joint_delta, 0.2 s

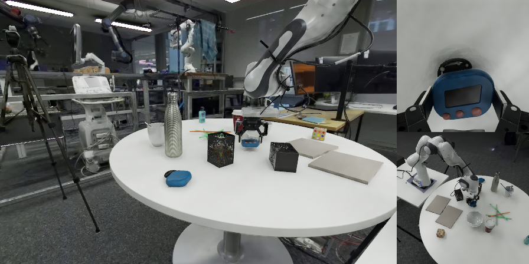R joints -1 38 1 -107 0 146 38, 642 -1 26, 2 -1 -100, -60 -80 0, 78. Camera 71 625 300, 82 -51 -26, -53 -85 1

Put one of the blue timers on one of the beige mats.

R471443503457505478451461
